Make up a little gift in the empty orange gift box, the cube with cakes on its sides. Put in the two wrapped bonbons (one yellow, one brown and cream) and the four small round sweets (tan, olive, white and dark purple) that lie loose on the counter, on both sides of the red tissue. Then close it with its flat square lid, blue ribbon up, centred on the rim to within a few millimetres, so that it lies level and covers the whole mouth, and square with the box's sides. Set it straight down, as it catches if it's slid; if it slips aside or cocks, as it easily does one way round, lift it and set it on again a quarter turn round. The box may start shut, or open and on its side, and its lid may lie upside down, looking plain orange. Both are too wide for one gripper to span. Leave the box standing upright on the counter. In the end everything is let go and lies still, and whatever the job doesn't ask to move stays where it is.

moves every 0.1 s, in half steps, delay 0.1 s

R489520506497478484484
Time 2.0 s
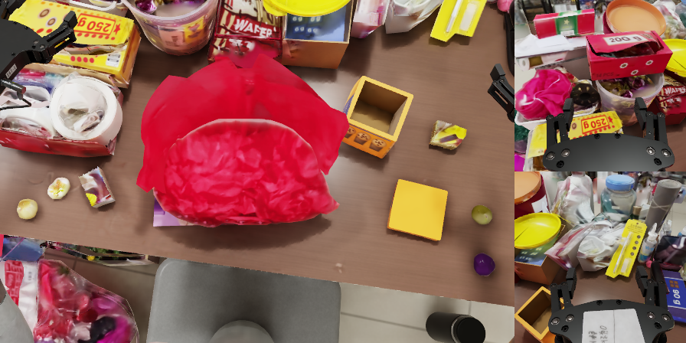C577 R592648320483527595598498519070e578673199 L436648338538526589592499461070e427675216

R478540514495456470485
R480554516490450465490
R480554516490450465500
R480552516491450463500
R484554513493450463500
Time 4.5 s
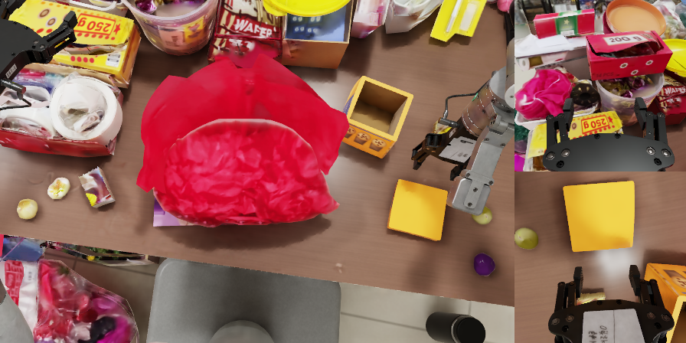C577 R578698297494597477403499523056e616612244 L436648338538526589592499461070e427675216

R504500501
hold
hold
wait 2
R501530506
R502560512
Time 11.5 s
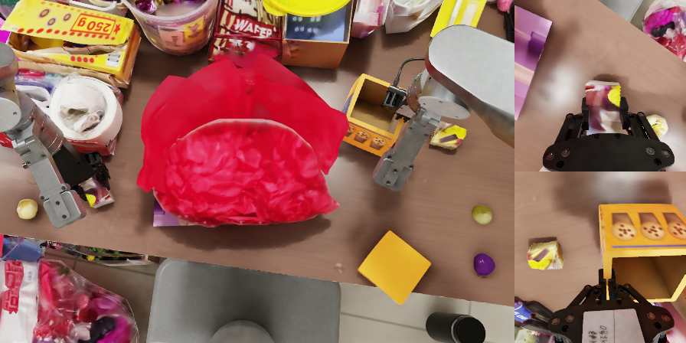C577 R566695318508598516409501542002e610599252 L438709288524593472411509455033e386596258

R509496448500532502500 L500474500
R509498439500538502500 L500450500
R510498433500542500500 L502410498498494500500
R510500431500544500500e516486475 L502380489492488501500
R508502430498546500500e514484477 L508368490491480497500
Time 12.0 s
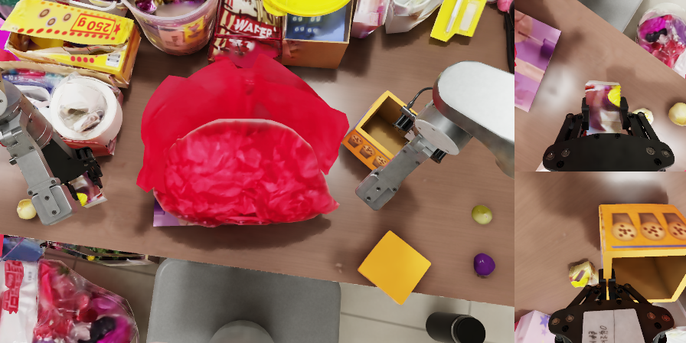C577 R568694303513598513431500572002e615599246 L438692286524592469413506451033e382594251

R510502433500546500500 L512370490491476496500
R507504438500542500500 L531382490494468477500
R505508438498540500500 L552392493499462462500
R503514447498534500500 L562420495502460453500
R502516455498528500500e503494493 L570442495503462449500
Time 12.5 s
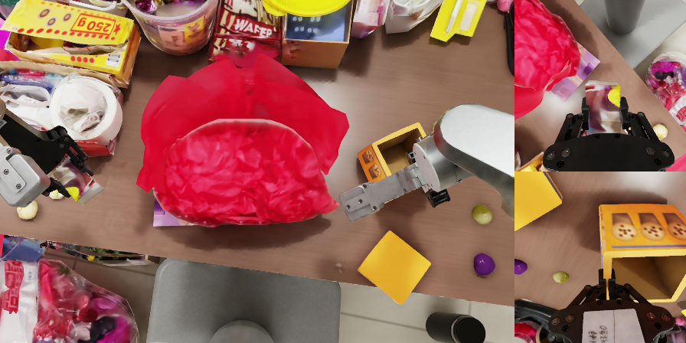C577 R571695288517598507464500593002e618598241 L448664284553581475435520427033e375598233

R499516474498514500500e498488502 L578460494499460447500
R503512491 L584468495497462448500
R502510498 L594478493495462448500
R502510498 L600488490491462449500
R502508498500500500520 L613498484483464452500
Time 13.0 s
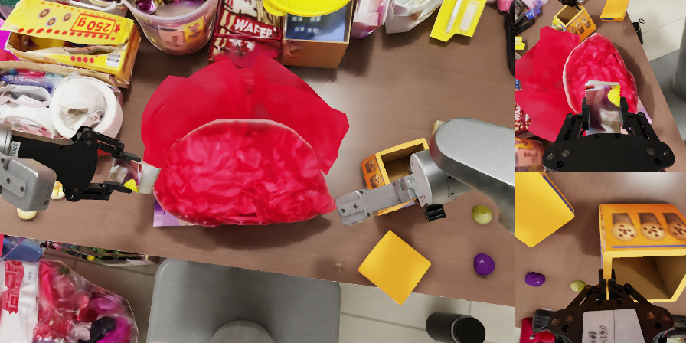C577 R571697286517598505470500595002e618597241 L470656284589546501481539410033e374616217

R499506496500500500520 L623504484475464454500
R501506494498500500514e495488505 L628514479469472465500
R501504496e495486505 L630520476465478474500e531614515
R504464499 L647516490462480480500e565686502
R500430500 L664502486462486480500e595696517
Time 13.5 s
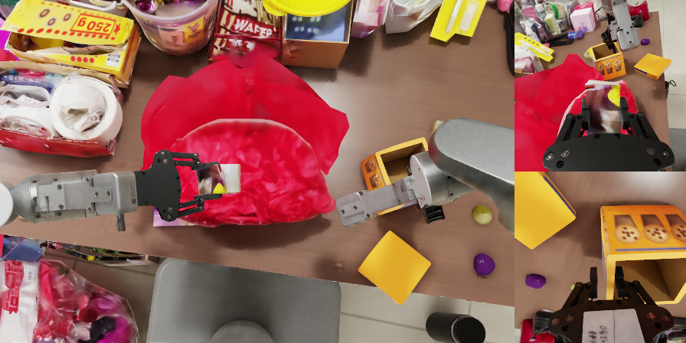C577 R572696284518598504470502596021e618596239 L500663282595526519516513402033e380631220

R515436536502516514534 L653496495466494494500
R536458565503530528534 L638508499467498506500
R556482583504542534523 L634510510475502517500
R557496589502546536506 L633518517478506524500
R558522585501548536500 L631518529490506532500
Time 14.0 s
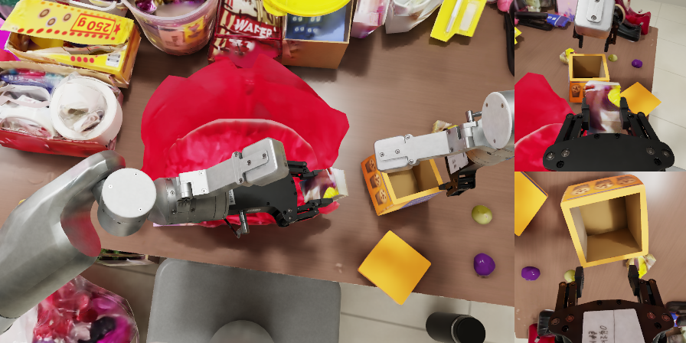C577 R580686299495600503495496600054e621596233 L535668284590541513521486403033e410662236

R558540583502548536500 L629524538499508539500
R556552575501546536500 L622526547512508545500
R554556576501546536500 L618532556521508549500
R533536547500528520500 L573514532513506528500
R513516514499508504500 L524500510506504509500
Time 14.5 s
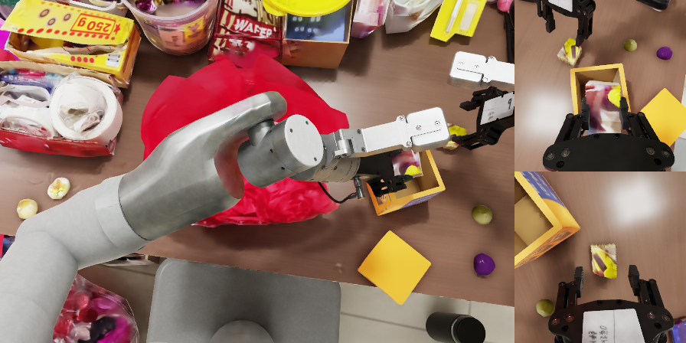C577 R593697317469595510533500595054e621603236 L562676294571569513519499402033e443661262

R493498507 L499504504
R495498505
R497498505
R497498505
R496500503
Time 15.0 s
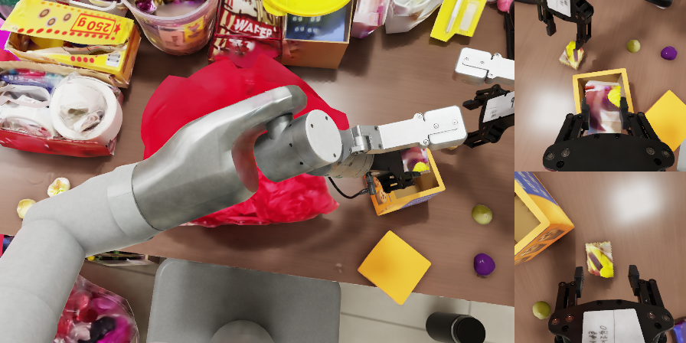C577 R592697317468594510532501595054e620604237 L562676294570570513518500402033e445659266

R498500502
hold
hold
R497524494500492500500 L517518505500498500507
R496550489500484500500 L534538510
R498564486498490500500 L527552505
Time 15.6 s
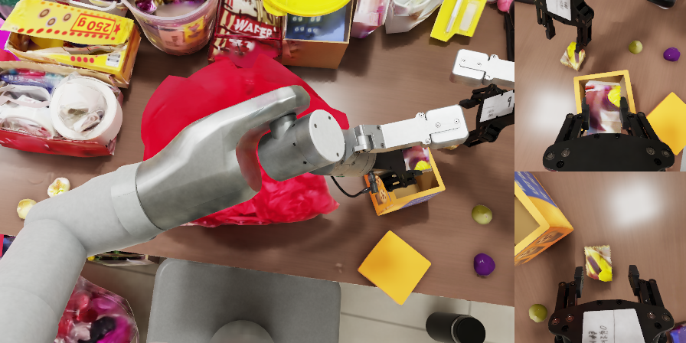C577 R591701317467594510526499596054e620605238 L565680296570570514519500402033e446659265

R497560492 L510558500
R497544496498502500495 L502560498
R499532496498500498495 L498562498e482498503
R502518498500500498494 L498544498e485492509
R500510498500500500494 L495528505
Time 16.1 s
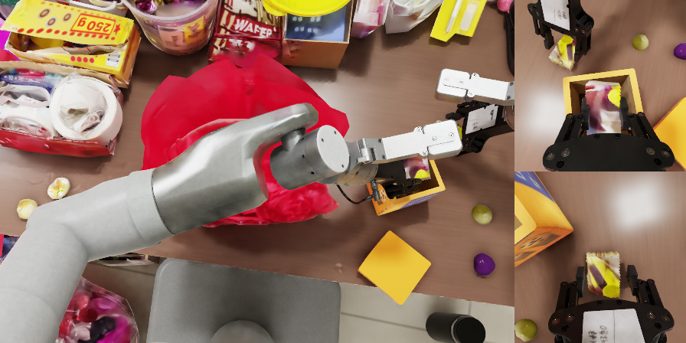C577 R590710317468594509526500597049e618609241 L567693295570570513519499402033e446659265

R502506498500500500494 L498508502502498500514
R502504498500500500494 L498504502502498500507
R502502498500500500494 Le496492509
R502502498500500500494 Le498490511
R502502498500500500494
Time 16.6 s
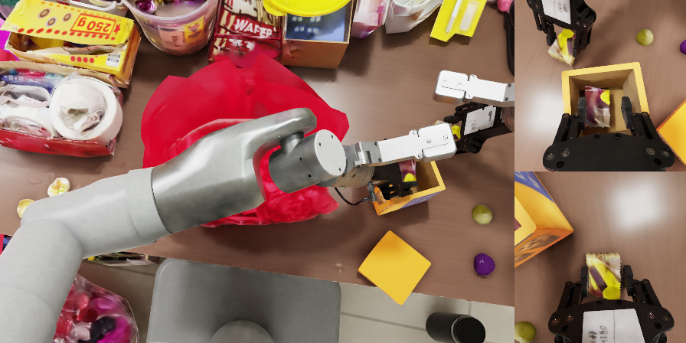C577 R590711317467594509526500597039e618609241 L567695296570570514520500402040e445659265

R502502498500500500494
R502500500500500500494
R500500500500500500494
R500500500500500500494
R500500500500500500495
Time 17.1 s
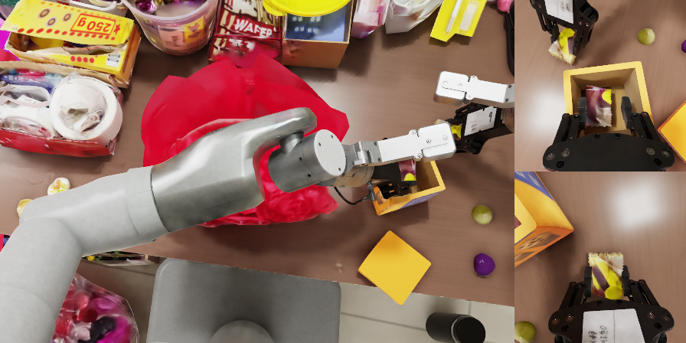C577 R591711316467594509526500597033e618609241 L566694296570570514520500402040e444658266

R500500500500500500495
R500500500500500500507
hold
R500484500 L500460498
R500468500 L498422498
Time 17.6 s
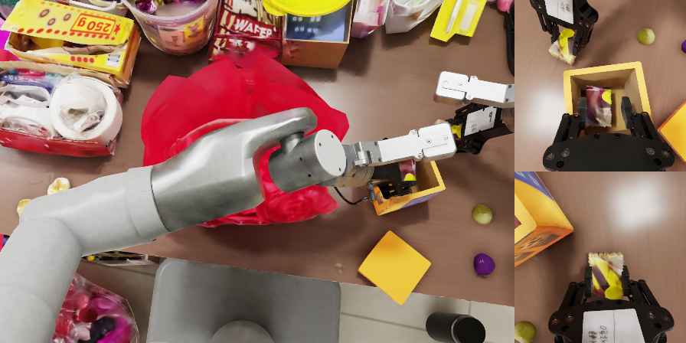C577 R591711316467594509526500597033e618609240 L566694296570570514520500402040e443658266

R496428499499496496500 L471396497499506496515
R493398495497492492500 L439396491497510494515
R478390482500478490500 L408410494497508496510
R471398463499464486500 L399418490497510496500e396452521
R453418443498454490500 L387432492495508497500e382442513
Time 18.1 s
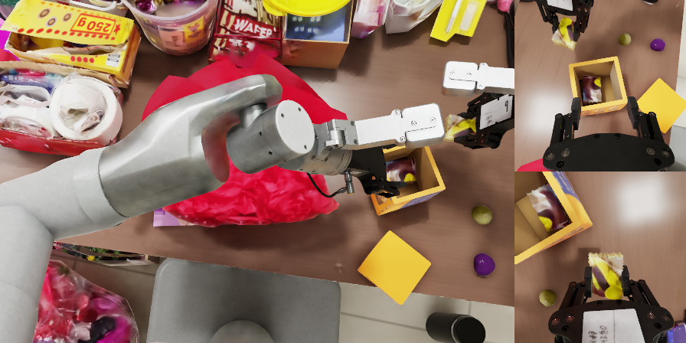C577 R588689310475597500510502599033e621600236 L550669291572569504511494401054e430651269

R442434437501450492500 L376442500496504499500
R429462432497452492500 L372456499494502501500
R415480434495452493500 L370466499494500501500
R446494461495470497500 L368478502494496503500e372422446
R481498487500490500500 L364488502495494505500e378414431
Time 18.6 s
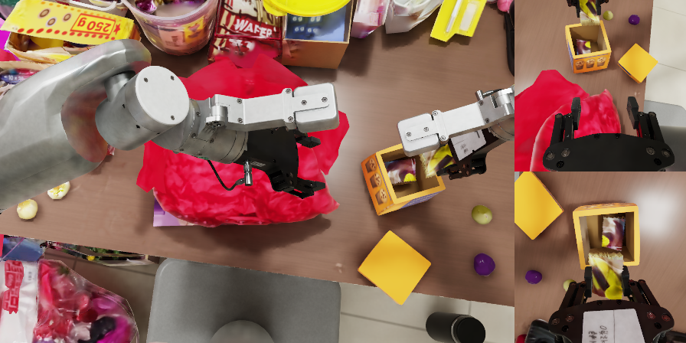C577 R571680295482598489472506596033e621594234 L518658289573568497508487401054e401636263

L362502501496494509500
Re493474505 L362512501494492509500
Re491468508 L364520502494490509500
R504496501 L364528500496490511500
L365536498497488515500
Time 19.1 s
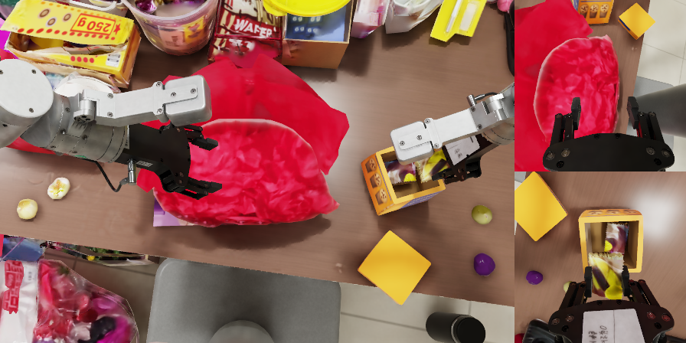C577 R571680295483598490472505596033e620591235 L484661288569573498514483402054e379616241

L367542496495486517500
Re493478505 L370552491497484517500
Re491478506 L371558493497480519500
L372564489498478521500
L376566488500478520500
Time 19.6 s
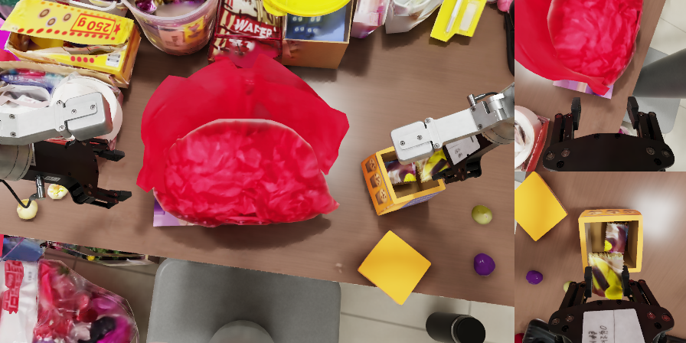C577 R572680295483598490472505596033e619589235 L453673287557582506530486406054e373598220

L377570484500474520500
L379572483500472522500e514438465
L378574479500472522500e514446477
L380574477498470521500
L380574477497468519500
